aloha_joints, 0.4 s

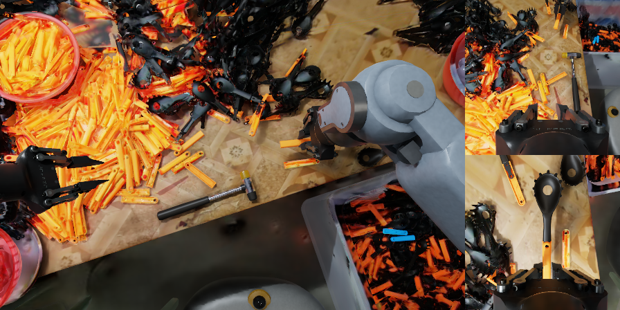R joints -4 69 -30 73 152 34 86, 550 -52 61, 5 15 -99, -99 -12 -7, 12. L joints -76 -32 140 -92 -71 -2 43, 471 299 172, 20 -54 -82, -94 -34 0, 29. Camera 407 82 736, 17 0 -99, 1 -100 0
[-1.318, -0.562, 2.446, -1.612, -1.239, -0.034, 0.750, 0.28, -0.065, 1.205, -0.517, 1.279, 2.649, 0.601, 1.502, 0.12]

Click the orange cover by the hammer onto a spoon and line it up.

[-1.318, -0.562, 2.446, -1.612, -1.239, -0.034, 0.750, 0.29, -0.056, 1.087, -0.605, 1.437, 2.573, 0.228, 1.412, 0.00]
